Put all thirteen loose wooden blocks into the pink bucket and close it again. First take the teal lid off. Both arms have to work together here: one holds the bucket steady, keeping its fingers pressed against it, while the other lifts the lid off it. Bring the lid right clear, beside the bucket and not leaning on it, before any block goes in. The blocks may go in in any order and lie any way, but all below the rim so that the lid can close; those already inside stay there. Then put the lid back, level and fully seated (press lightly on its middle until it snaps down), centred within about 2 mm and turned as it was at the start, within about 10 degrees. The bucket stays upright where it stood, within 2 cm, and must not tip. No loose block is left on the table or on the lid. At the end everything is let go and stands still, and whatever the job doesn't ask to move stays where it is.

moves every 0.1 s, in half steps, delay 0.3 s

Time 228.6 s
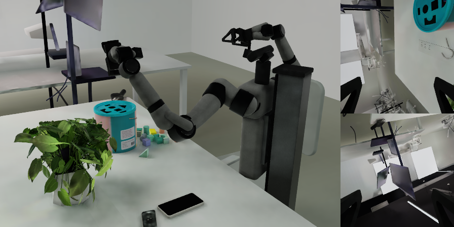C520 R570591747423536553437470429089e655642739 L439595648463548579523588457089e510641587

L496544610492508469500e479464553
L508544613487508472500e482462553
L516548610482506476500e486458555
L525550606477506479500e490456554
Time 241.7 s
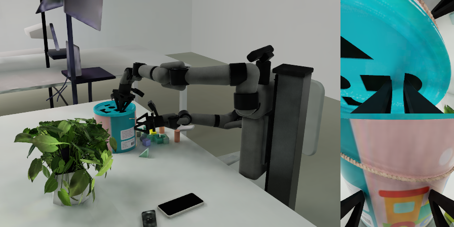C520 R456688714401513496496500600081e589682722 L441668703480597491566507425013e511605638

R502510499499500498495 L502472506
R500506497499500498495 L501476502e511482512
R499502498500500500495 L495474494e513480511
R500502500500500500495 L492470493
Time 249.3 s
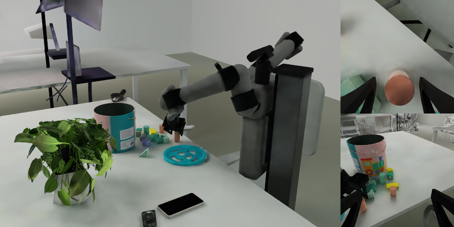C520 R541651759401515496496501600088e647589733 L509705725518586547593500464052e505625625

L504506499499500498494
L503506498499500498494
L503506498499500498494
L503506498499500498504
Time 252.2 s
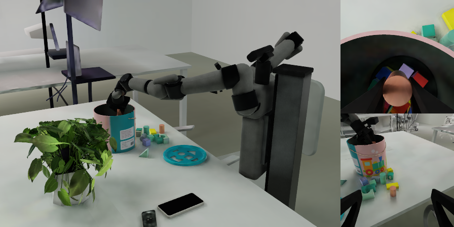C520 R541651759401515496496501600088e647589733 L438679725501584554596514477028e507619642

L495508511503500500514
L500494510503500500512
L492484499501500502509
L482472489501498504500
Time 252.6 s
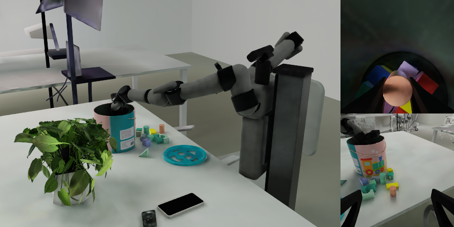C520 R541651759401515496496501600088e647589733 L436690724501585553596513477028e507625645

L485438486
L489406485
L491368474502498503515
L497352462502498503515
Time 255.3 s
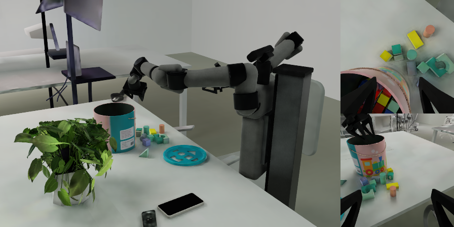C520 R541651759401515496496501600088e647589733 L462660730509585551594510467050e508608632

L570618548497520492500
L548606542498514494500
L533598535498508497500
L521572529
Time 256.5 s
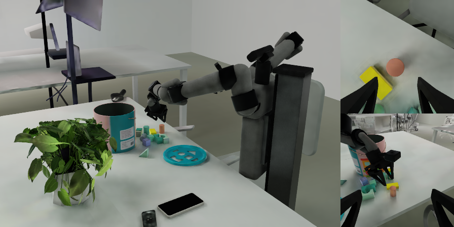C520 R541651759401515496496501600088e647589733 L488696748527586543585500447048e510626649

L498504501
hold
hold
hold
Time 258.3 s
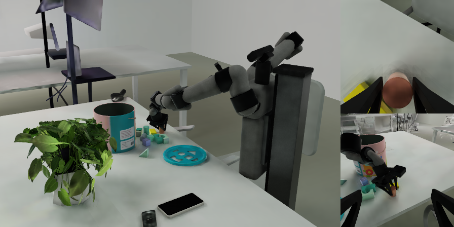C520 R541651759401515496496501600088e647589733 L490710753526586543586500448036e513634657

L503500500500500500495
L502500499499500498505
L492474493500500500490
L484446485
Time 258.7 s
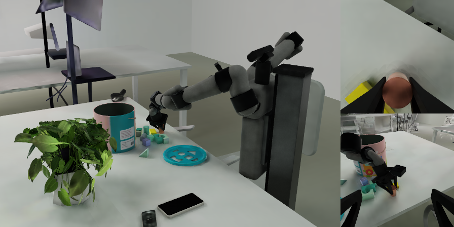C520 R541651759401515496496501600088e647589733 L489710753525587543586500449028e513634657

L462404475499492506490
L448380469500484510490
L439374468500470517490
L431380466498456521490
L431388463498450524490
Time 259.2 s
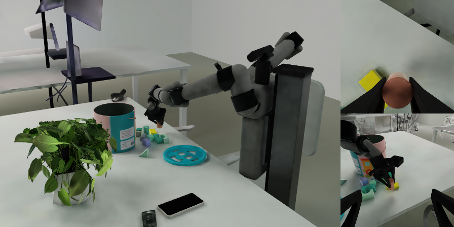C520 R541651759401515496496501600088e647589733 L486698750524587544588501452027e511628652

L432388465499446526490
L428388463497446527490
L425392458494450526490
L411410446496466518490
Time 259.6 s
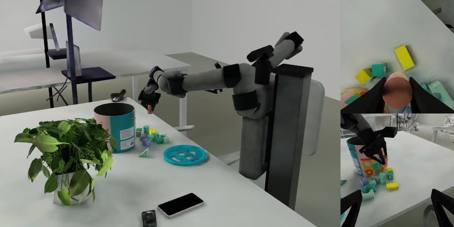C520 R541651759401515496496501600088e647589733 L475679744501589546597511476027e509616645

L400426437497482510490
L389484430497490502490
L387532429
L406584440
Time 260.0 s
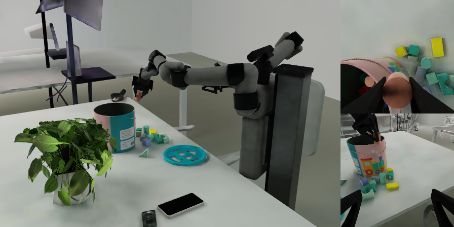C520 R541651759401515496496501600088e647589733 L457658735472588539596527508027e511608645

L418608446498500494490
L437614454499498496490
L452612461
L479598481
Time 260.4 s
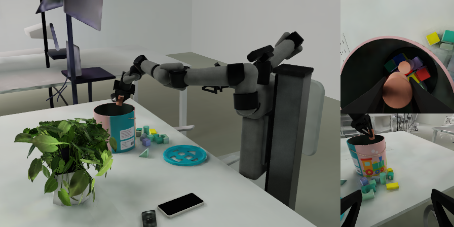C520 R541651759401515496496501600088e647589733 L435664722469587538595529511027e510609644

L491586484
L491560491
L485542493
L490518500501500502514
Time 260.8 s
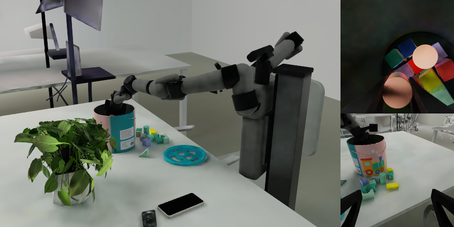C520 R541651759401515496496501600088e647589733 L427685715471588537596527512027e508619644

L500504507501502502512
L495490496500500503509
L485480486500498503500
L488450487501496504500
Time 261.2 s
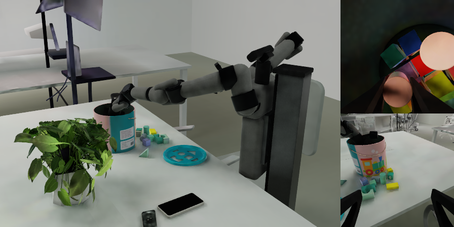C520 R541651759401515496496501600088e647589733 L425692714470588537595527512034e507623645

L495422489
L513386498
L530366503
L556378496500498503516
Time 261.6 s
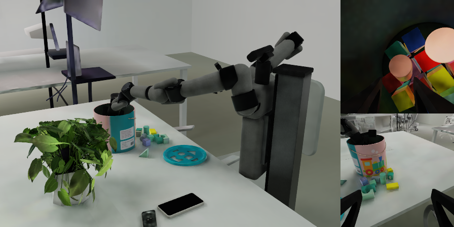C520 R541651759401515496496501600088e647589733 L424690712469588537595528513038e507623644

L576402482501498502516
L573440479498500501509
L558462478498500501500
L531480488
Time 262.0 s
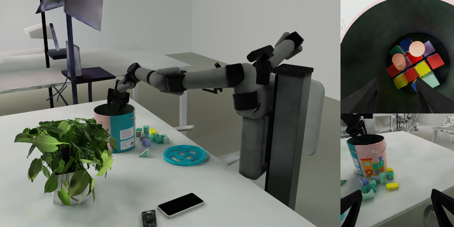C520 R541651759401515496496501600088e647589733 L434666713469587538595528514048e508610635

L510490493
L498496494
L496498495
L496498495
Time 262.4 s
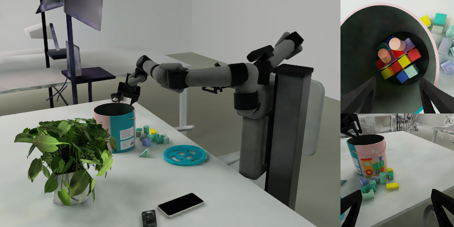C520 R541651759401515496496501600088e647589733 L445660711470587538595528512053e508605626

L499498496
L500498497
L498498497
hold
hold
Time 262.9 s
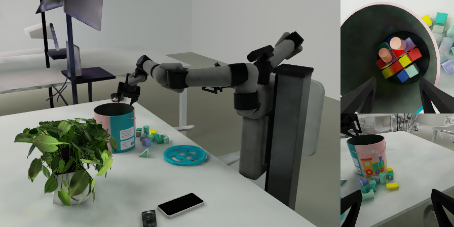C520 R541651759401515496496501600088e647589733 L445659711469587538595528513053e508604626

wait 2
L525500484
L549500469502502499500
L582510460511512495500
L599518455520516490500
L591556456527506483500
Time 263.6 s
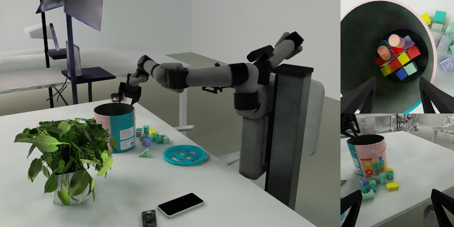C520 R541651759401515496496501600088e647589733 L448659709469587538595528513053e509604622

L578592458528494477500
L566614472525476477500
L561614485521462477500
L553598511515460484500
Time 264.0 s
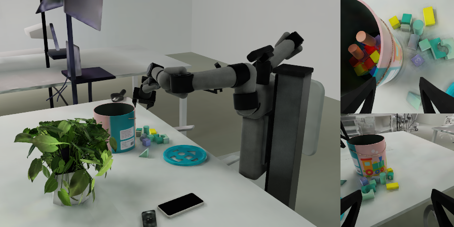C520 R541651759401515496496501600088e647589733 L467664702479582553598519510053e511604604

L548590525511462487500
L523584535506464491500
L491568539502466499500
L454508556507480512500
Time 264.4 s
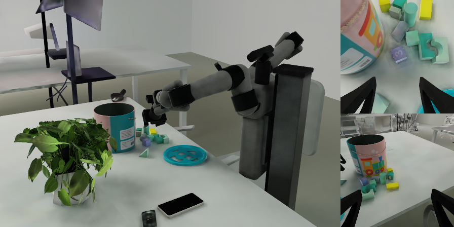C520 R541651759401515496496501600088e647589733 L478686699474578558593503537053e510612601

L467486566508498511500e508482576
L490496537507502502500e504494536
L497506510
L503500508
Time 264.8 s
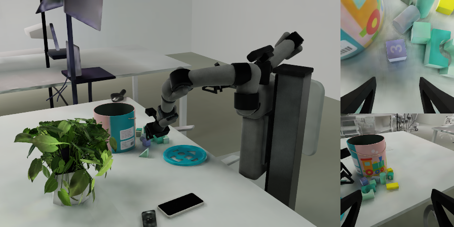C520 R541651759401515496496501600088e647589733 L477700705466578553584500555053e511605620

L501496509
L501496509
L501496509
L502498506
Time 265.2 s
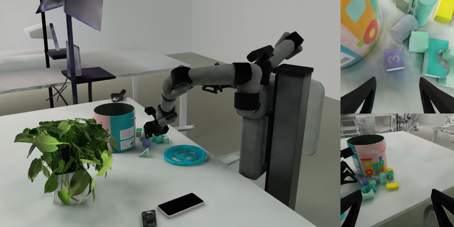C520 R541651759401515496496501600088e647589733 L476700706465577553584500555053e512605623

L501498504
hold
hold
hold
hold
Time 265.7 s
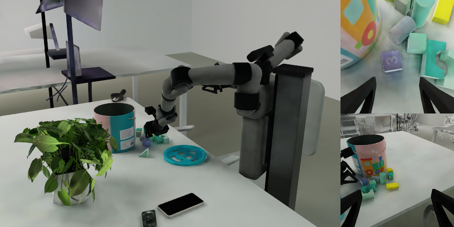C520 R541651759401515496496501600088e647589733 L477700707465577554584500554053e511605624

L490522510
L479544523500500497500
L484556526
L493554525e497530547
L490538520498502501500e503518545
L485526513
L491512511
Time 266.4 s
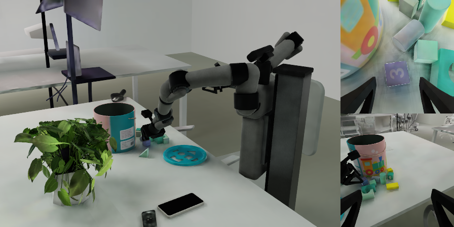C520 R541651759401515496496501600088e647589733 L472707711465576554584499555053e510610629

L500514503
L508512501499498498470
L506508501499498498470e504498512
L503506500499500498483e504496509
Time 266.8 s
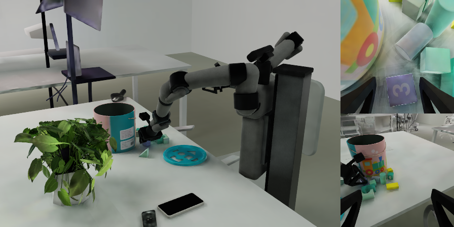C520 R541651759401515496496501600088e647589733 L468710714464576554584501554053e510612634

L502504496498502501494
L502504496498500501494
L502504496497500500494
L499504496499500498504
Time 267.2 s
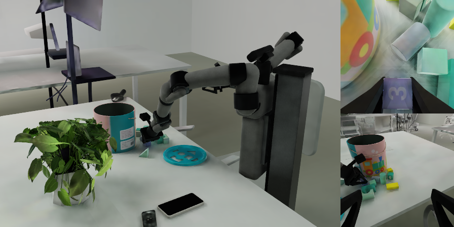C520 R541651759401515496496501600088e647589733 L469711715465576554584500555029e511612636

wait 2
L491496491500498503490
L483490483500496503490
L484462477500496503490
L487434479502496503490
L501392494
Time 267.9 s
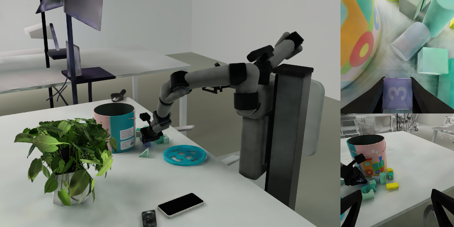C520 R541651759401515496496501600088e647589733 L469711714464576554584500555029e511611635

L508368497504500502490
L505350511511512502490
L499348516516524498490
L492354516520524500490
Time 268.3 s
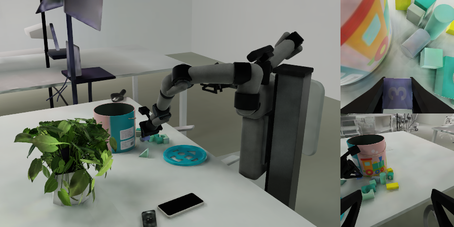C520 R541651759401515496496501600088e647589733 L469698710464576553583501556029e514603630

L484354519524522505490
L456388527519504509490
L421422528514486512490
L393476523504468509490e471532538
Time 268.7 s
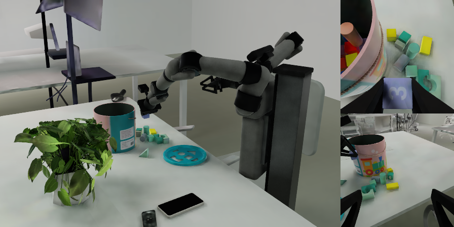C520 R541651759401515496496501600088e647589733 L469673712471571564589495546029e520590621

L383518516497456502490e459554559
L387558511489456495490
L393574509487458492490
L407580516494476495490
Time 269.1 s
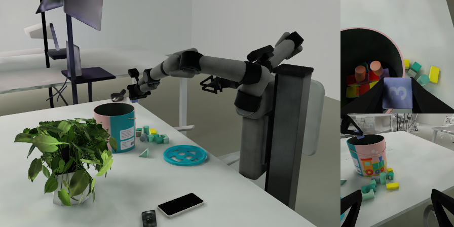C520 R541651759401515496496501600088e647589733 L451655718458562567584498555029e519591624

L421584521498494497490
L449592512
L475590510
L498568514
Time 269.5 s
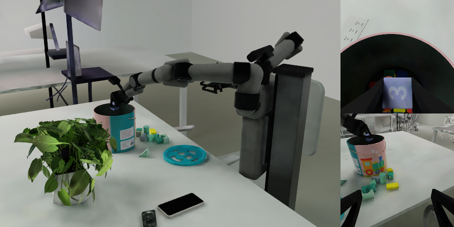C520 R541651759401515496496501600088e647589733 L428667719445566551568501573029e514605641

L503546510503500500490
L497518502501498502514
L497504500501500502513
L490490493501498502509
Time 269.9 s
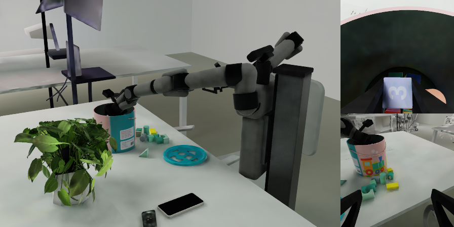C520 R541651759401515496496501600088e647589733 L422682720446568550568500573029e514616651

L481480481501496504500
L484452482
L485426483
L509418491
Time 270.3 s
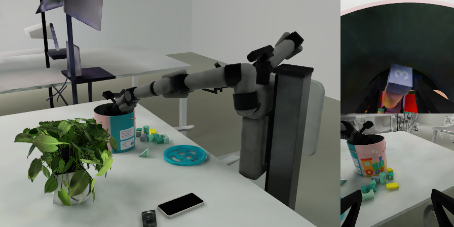C520 R541651759401515496496501600088e647589733 L422683720446567550568500573040e514618652

L530428493
L541446488501498502500
L539448479
L548454477502496503514
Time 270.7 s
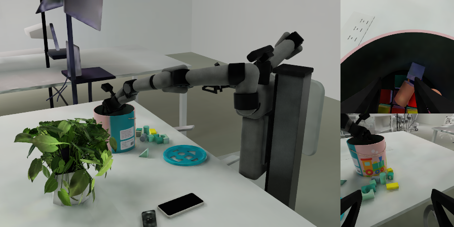C520 R541651759401515496496501600088e647589733 L422672717444566550567501574040e513610646

L553458478502498503514
L551468482501498502508
L545474484
L545484490
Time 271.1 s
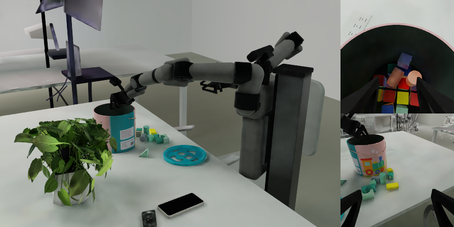C520 R541651759401515496496501600088e647589733 L432665715444566549567501575046e514601636

L549492496502502499500
L529494499
L505492496
L495492496
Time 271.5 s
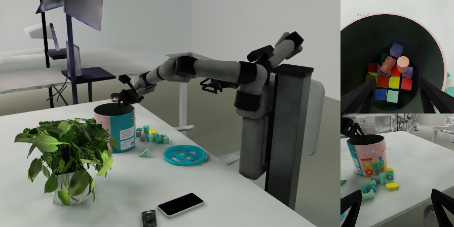C520 R541651759401515496496501600088e647589733 L443661712444566549566501575053e516595628

L495494496
L497496500
hold
hold
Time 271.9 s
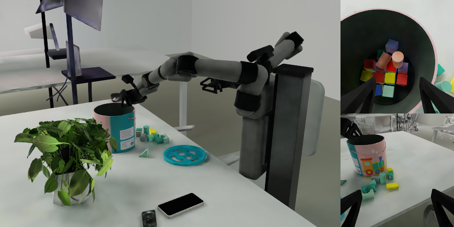C520 R541651759401515496496501600088e647589733 L447661712445567550567500574053e517593626

hold
L527492500501512504500
L553484498501524509500
L569488507504544512500
L568490512505556511500
L565504507501558509500
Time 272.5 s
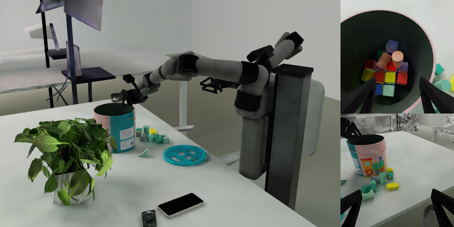C520 R541651759401515496496501600088e647589733 L448661712444566551568501573053e518592625

L560506508501558509500
L557512510500560507500
L555520507498560507500
L553526508496560508534
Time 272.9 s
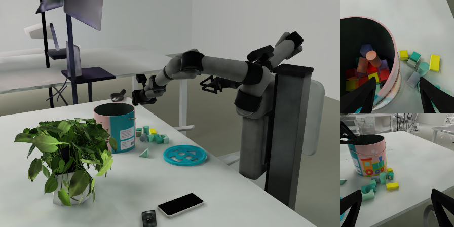C520 R541651759401515496496501600088e647589733 L463660713464560571591507540053e521588617

L555530512494560509534
L550536511490560510521
L555542514487562509500
L551544512484562512500
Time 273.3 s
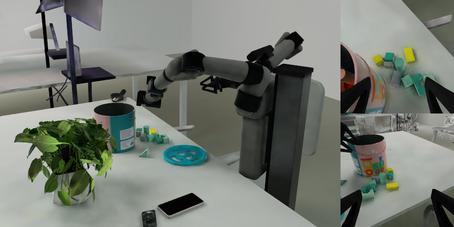C520 R541651759401515496496501600088e647589733 L474662716493559580599514498075e521589615

L545550507482560513500
L540558503477558516500
L537564503474558519500
L538572507471556521500
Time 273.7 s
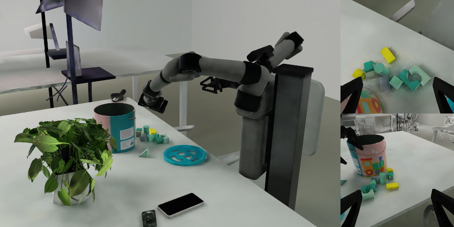C520 R541651759401515496496501600088e647589733 L483669718520567572587521456086e519591621

L534580510468554524500
L531586512468546524500
L527586517472536523500e499536563
L523572515482522516500e496534545
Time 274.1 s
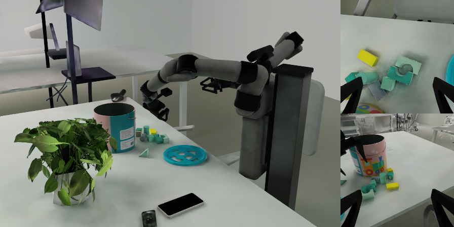C520 R541651759401515496496501600088e647589733 L489680719532582548560522423086e517595632

L519558516488510507500
L509532509494504505500
L502514503
L500506500
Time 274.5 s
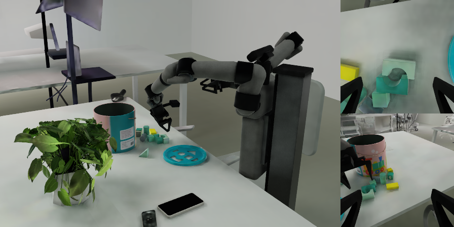C520 R541651759401515496496501600088e647589733 L494695721528592527539515409086e517601643

L498506497
L499506496
L500506497
L499504498
